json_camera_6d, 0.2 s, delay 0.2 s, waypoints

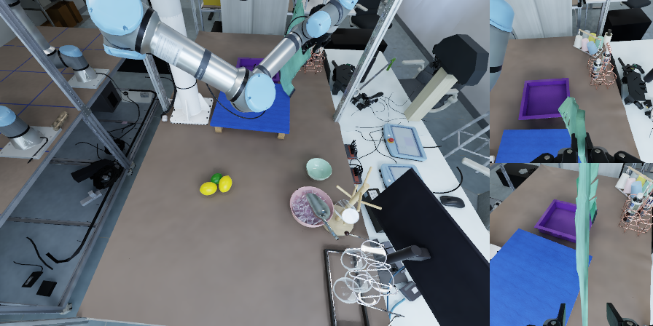R 322 -564 1053, -15 10 98, 96 -23 17, 55. L 270 -831 987, 6 9 99, 99 11 -7, 12. Camera 1000, 1 -57 -82
{"right": {"position": [0.322, -0.564, 1.053], "rotation": [-0.241, -0.969, 0.062, 0.959, -0.228, 0.171], "gripper": 0.055}, "left": {"position": [0.270, -0.831, 0.987], "rotation": [0.119, -0.989, 0.085, 0.991, 0.114, -0.067], "gripper": 0.012}}

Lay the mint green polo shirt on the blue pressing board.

{"right": {"position": [0.322, -0.562, 1.054], "rotation": [-0.241, -0.968, 0.063, 0.958, -0.227, 0.172], "gripper": 0.055}, "left": {"position": [0.270, -0.831, 0.987], "rotation": [0.114, -0.990, 0.085, 0.992, 0.109, -0.065], "gripper": 0.000}}
